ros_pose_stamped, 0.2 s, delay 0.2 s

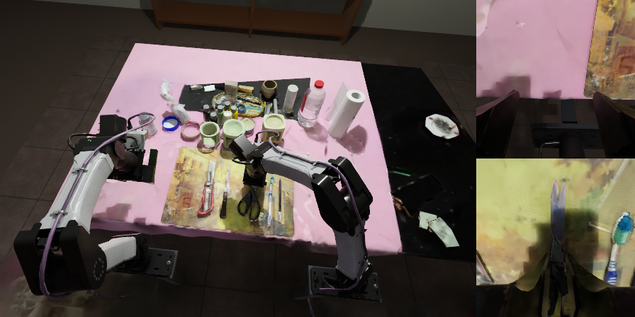R 298 -17 22, 33 -4 -94, -9 -100 2, 18. L 222 351 131, 34 0 -94, 0 -100 0, 86. Camera -101 20 845, 52 3 -85, 10 -99 2
right_pose: {position: {x: 0.2977, y: -0.0174, z: 0.0216}, orientation: {x: 0.985, y: -0.043, z: 0.168, w: 0.015}}
right_gripper: {position: 0.0178}
left_pose: {position: {x: 0.2221, y: 0.3514, z: 0.1308}, orientation: {x: -0.985, y: -0.002, z: -0.171, w: 0.002}}
left_gripper: {position: 0.0865}

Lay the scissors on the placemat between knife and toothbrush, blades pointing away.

right_pose: {position: {x: 0.2979, y: -0.0175, z: 0.0216}, orientation: {x: 0.985, y: -0.043, z: 0.168, w: 0.015}}
right_gripper: {position: 0.0392}
left_pose: {position: {x: 0.2215, y: 0.3509, z: 0.1308}, orientation: {x: -0.985, y: 0.000, z: -0.171, w: 0.000}}
left_gripper: {position: 0.0867}
